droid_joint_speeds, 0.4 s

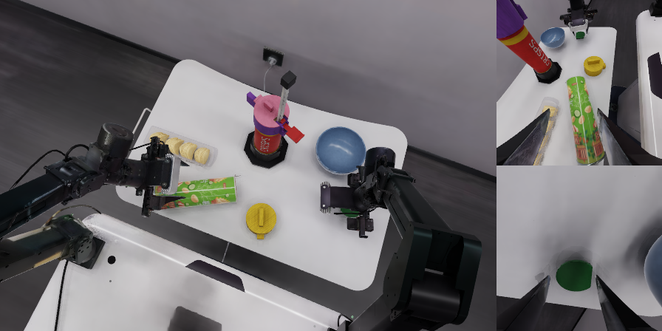R joints 9 112 62 -38 1 -98, 324 -267 29, -1 0 -100, 97 25 -1, 68. L joints -14 58 25 -18 36 52, 213 142 154, 29 -71 -64, -95 -26 -14, 70. Camera 75 -68 912, 28 10 -95, 34 -94 0

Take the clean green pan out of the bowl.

[-0.01, 0.01, -0.01, 0.03, 0.00, 0.00, 0.26, -0.07, 0.03, 0.28, -0.04, 0.23, 0.20, 0.22]
